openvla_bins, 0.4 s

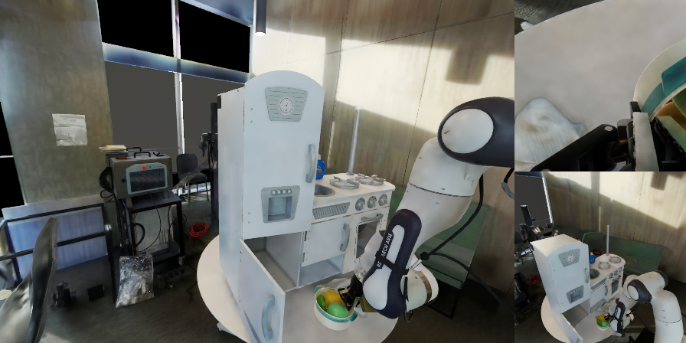R 319 468 741, -14 85 50, -99 -10 -10, 5. Camera 747, 3 -97 -24

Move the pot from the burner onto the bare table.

128 160 134 128 125 127 0
